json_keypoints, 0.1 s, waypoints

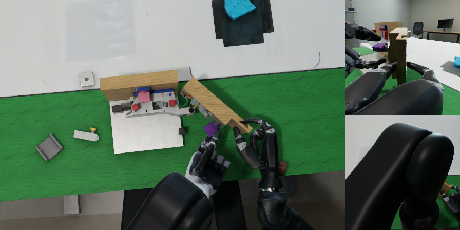R 421 -139 93, 65 76 4, 76 -65 1, 14, tips 6 100 171, 8 133 184, -6 94 121, -25 98 124, -43 98 120. L 404 -82 113, 88 -44 15, 19 6 -98, 43, tips 5 111 164, 5 176 168, 14 113 108, 34 116 106, 51 119 104. Camera 306 23 1218, 13 -1 -99, -5 -100 0
{"right": {"points": [343.9, -230.1, 88.6, 408.6, -127.8, 93.1, 434.2, -149.5, 93.4], "thumb": [6.4, 99.6, 170.6], "index": [8.4, 133.3, 184.5], "middle": [-6.4, 94.3, 120.6], "ring": [-24.6, 97.7, 123.8], "little": [-42.9, 98.4, 120.0]}, "left": {"points": [298.2, -28.9, 95.5, 410.4, -80.3, 82.2, 398.4, -83.8, 144.0], "thumb": [4.6, 111.2, 164.1], "index": [4.9, 176.2, 167.8], "middle": [13.9, 112.7, 108.3], "ring": [34.5, 115.7, 106.2], "little": [51.2, 119.4, 104.3]}}

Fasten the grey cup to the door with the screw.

{"right": {"points": [344.1, -230.2, 87.2, 413.8, -132.2, 93.1, 429.1, -145.1, 93.4], "thumb": [6.6, 98.7, 171.0], "index": [8.5, 132.6, 184.2], "little": [-42.9, 98.4, 119.9]}, "left": {"points": [300.9, -20.3, 110.9, 410.9, -71.7, 80.9, 404.7, -77.5, 150.7], "thumb": [4.6, 111.5, 164.1], "index": [4.9, 175.7, 167.8]}}
